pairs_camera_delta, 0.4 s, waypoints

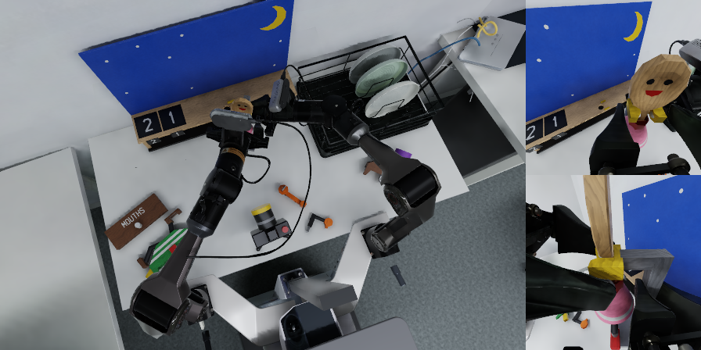R -40 -171 857, -96 -7 28, 18 -91 38, 16. L -46 -136 795, 15 -71 68, 98 18 -4, 62. Camera 1080, 0 -28 -96

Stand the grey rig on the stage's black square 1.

R: position x=+0 y=+0 z=+0 rotation rx=-0.1 ry=+0.0 rz=+0.0 grip=-16 | L: position x=-2 y=-6 z=+1 rotation rx=+0.5 ry=+0.5 rz=-0.5 grip=+1
